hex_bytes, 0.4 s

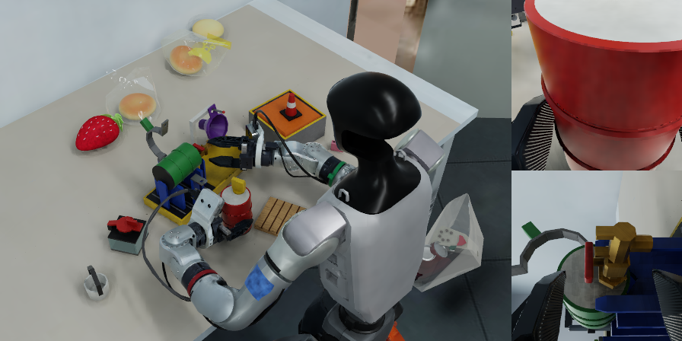R -95 991 1026, -99 0 11, 0 100 0, 52. L -39 1015 863, 71 22 67, 69 -6 -72, 65. Camera 1089, 0 72 70, 100 0 0

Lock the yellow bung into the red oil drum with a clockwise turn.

83B7846828F660F5825ED8028098048077F280C5F9
